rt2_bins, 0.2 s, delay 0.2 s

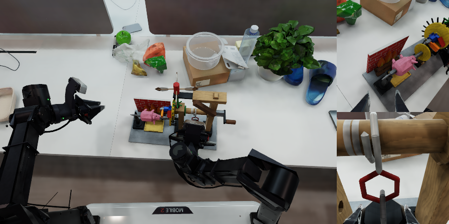R 338 -89 101, 95 -21 -22, -22 -98 -1, 39. L 352 236 244, 49 -71 -51, -70 -66 26, 25. Camera -20 -14 863, 48 3 -88, -2 -100 -4

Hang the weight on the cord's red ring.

0 128 128 128 128 128 128 105 128 128 128 128 128 128 179
